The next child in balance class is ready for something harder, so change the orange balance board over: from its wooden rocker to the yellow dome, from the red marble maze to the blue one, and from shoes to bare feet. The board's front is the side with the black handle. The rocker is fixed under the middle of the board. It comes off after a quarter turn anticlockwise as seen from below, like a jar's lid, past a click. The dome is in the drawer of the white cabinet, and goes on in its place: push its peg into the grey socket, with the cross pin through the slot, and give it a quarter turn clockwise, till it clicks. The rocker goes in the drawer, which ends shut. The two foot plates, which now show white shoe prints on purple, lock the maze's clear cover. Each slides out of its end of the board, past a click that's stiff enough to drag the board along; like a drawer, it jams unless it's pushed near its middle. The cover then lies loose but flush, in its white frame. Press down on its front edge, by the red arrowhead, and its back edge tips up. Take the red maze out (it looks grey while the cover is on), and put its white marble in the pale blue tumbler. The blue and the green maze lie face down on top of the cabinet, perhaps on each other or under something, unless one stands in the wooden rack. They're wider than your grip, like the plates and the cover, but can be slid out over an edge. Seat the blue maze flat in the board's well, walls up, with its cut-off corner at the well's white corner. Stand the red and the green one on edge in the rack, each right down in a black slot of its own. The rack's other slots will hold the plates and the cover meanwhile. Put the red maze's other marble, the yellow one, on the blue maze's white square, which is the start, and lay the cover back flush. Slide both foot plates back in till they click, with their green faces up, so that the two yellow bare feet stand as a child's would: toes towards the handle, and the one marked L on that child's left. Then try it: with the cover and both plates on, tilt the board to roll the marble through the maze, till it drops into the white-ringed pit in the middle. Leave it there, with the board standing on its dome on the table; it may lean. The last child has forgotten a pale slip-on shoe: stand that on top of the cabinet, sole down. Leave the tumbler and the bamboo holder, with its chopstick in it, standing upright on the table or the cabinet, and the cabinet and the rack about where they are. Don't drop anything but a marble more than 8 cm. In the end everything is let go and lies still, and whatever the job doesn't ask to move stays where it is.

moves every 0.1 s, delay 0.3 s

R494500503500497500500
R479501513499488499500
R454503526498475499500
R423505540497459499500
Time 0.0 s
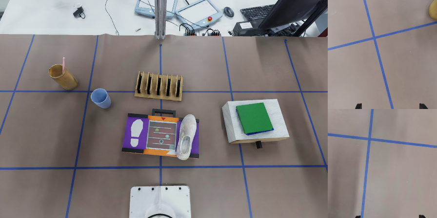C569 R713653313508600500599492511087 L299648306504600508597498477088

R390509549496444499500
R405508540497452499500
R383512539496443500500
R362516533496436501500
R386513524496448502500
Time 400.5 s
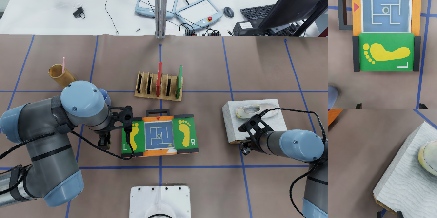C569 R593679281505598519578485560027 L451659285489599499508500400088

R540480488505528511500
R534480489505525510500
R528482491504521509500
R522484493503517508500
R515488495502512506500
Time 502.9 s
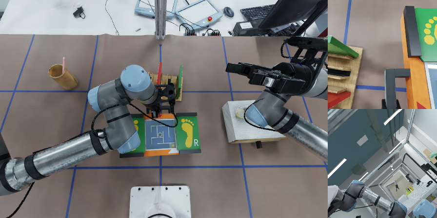C569 R540575301403477496482565574087 L498679318521597508507507400016

L500513501500500498490
L500513501
L499513501
L499512501
L500512501
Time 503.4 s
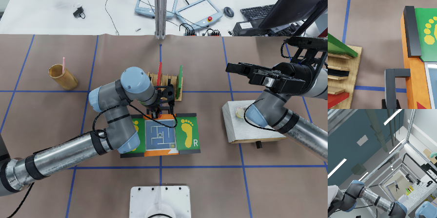C569 R540575301403477496482565574087 L498682318522597508507506400016

L500511501500501499490
L500510501
L500509501
L500508501
L500507500
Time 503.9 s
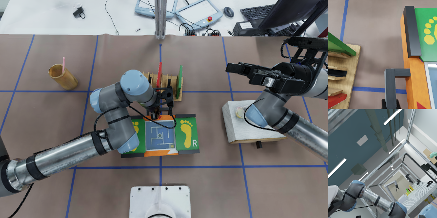C569 R540575301403477496482565574087 L498686318523597508507506400016

L500507500
L500506500500500499490
L500505501
L500504501
L500504501
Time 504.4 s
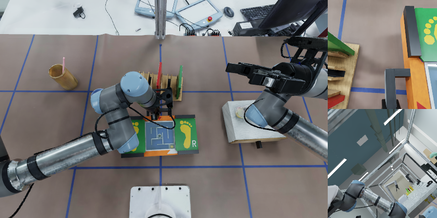C569 R540575301403477496482565574087 L498688319524597507506506400016

L500504501
L500504500
L500504500
L500504500
L500504501500500499490
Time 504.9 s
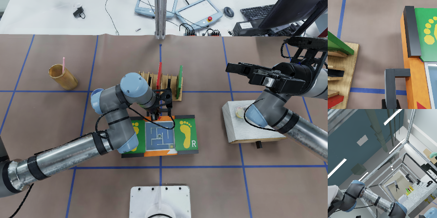C569 R540575301403477496482565574087 L498690319524597507506506400016

L500503501
L500503501
L500503501
L500503501
L500502501
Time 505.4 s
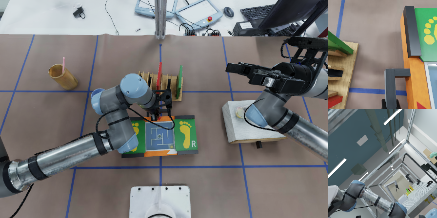C569 R540575301403477496482565574087 L498691319525597507506506400016

L501502500
L500501500
hold
hold
L499502501499501497490
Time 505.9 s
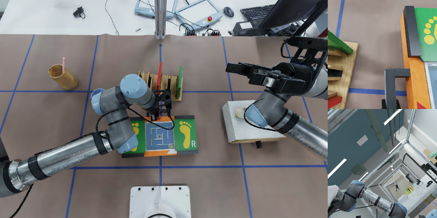C569 R540575301403477496482565574087 L498692319525597507506506400016

L498504502497501493490
L497505502496501490490
L495506504495500489490
L495506504495500488490
L494506504494500488490
L495504504496500490490
L496502503497500493490
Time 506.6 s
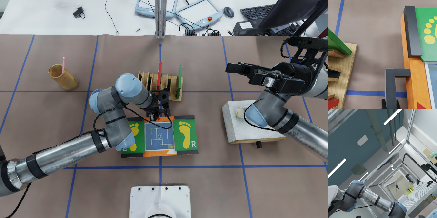C569 R540575301403477496482565574087 L498693319532595504506502400016

L497501503498500496490
L498500503
L499503503497500502490
L500505504495500505490
L501507505493500507490
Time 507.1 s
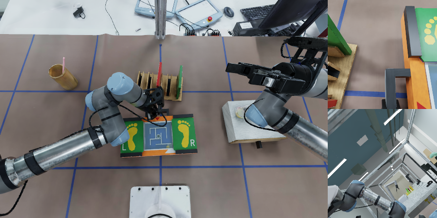C569 R540575301403477496482565574087 L497695319541591500506498400016

L502509505491500508490
L501507504493500507490
L501505503495500505490
L500502503497500503490
L500501502
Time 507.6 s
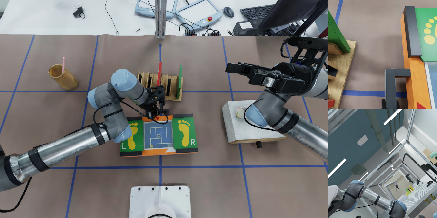C569 R540575301403477496482565574087 L497697320537593495506492400016

L501497502502500504490
L501494501504500506490
L502492500507500508490
L504490497509501509490
L505491497507501507490
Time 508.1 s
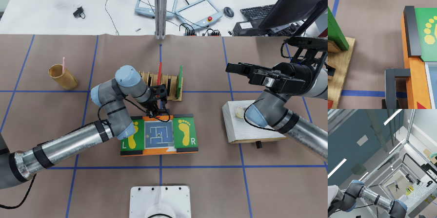C569 R540575301403477496482565574087 L497698320534594491506489401016

L504493497505501505490
L503496498503501503490
L502497498
L502498498
L502498499
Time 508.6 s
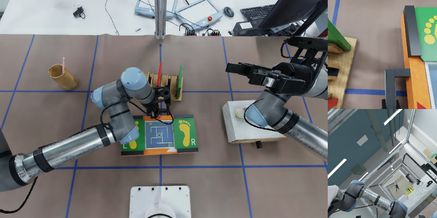C569 R540575301403477496482565574087 L497696320525597498507496400016

L501496498503500497490
L500493497505500493490
L498491496508500490490
L496490496510500487490
L497492497508500490490
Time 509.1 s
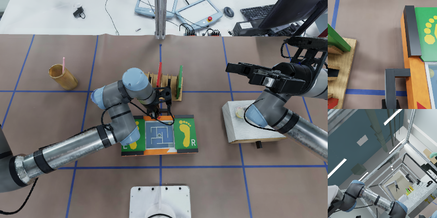C569 R540575301403477496482565574087 L498695320524597499506497400016

L497494498505500493490
L498497499503500496490
L498499499
hold
hold
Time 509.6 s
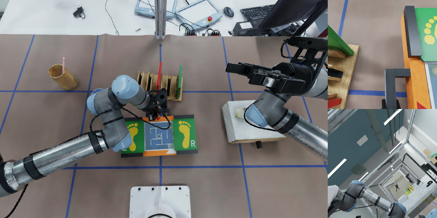C569 R540575301403477496482565574087 L497692319534594507506505400016

L499504501497500498490
L499507503493500497490
L498511504490500496490
L498512506488500496490
L498510505490500497490
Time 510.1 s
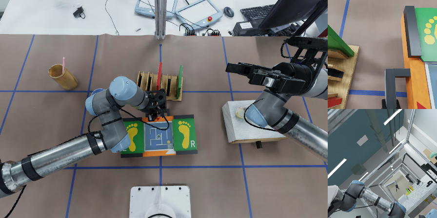C569 R540575301403477496482565574087 L497692319536593507506506400016

L498510505491500497490
L498509505491500497490
L499508505492500497490
L499506504494500498490
L499504503496500499490
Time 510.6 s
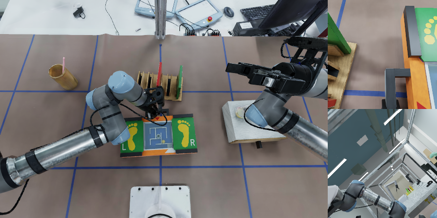C569 R540575301403477496482565574087 L497695319540592498506495400016

L499502503
L499501503
L499497502502500502490
L500494501506500503490
L500490499509500504490
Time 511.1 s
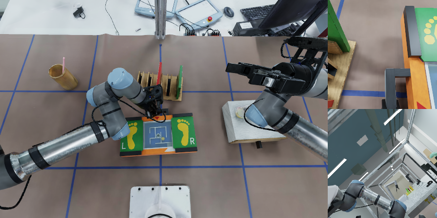C569 R540575301403477496482565574087 L496697320542591493505489401016

L501487496512500504490
L502487494513500504490
L502486493513500505490
L502489494510500504490
L501492496507500503490
